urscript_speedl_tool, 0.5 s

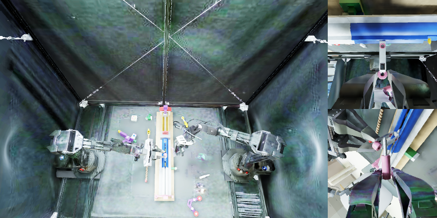R 94 1024 251, -57 72 -40, 68 69 25, 12. L 20 1067 239, 85 52 -1, 1 -1 100, 16. Camera 1216, 2 89 45, 100 -2 0

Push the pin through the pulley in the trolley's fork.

speedl(in_tool([0.000, 0.000, 0.000, 0.00, 0.00, 0.00]), a=5) # right
rq_move(255) # right
speedl(in_tool([0.027, 0.001, 0.016, 0.00, 0.00, 0.00]), a=5) # left
rq_move(255) # left
